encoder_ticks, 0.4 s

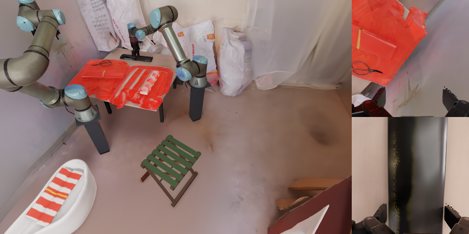R joints 107 -48 80 -123 -90 -35, 640 -107 432, 0 0 -100, -80 60 0, 87. L joints 72 -126 113 -103 -82 -15, 374 509 835, 46 0 -89, -1 100 0, 88. Camera -1121 272 1372, 63 -29 -72, -42 -91 -1
3271,1501,2963,648,1021,1651,87,2870,616,3331,872,1111,1872,88

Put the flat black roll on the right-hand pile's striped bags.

3271,1506,2964,642,1021,1651,87,2870,616,3331,872,1111,1872,88
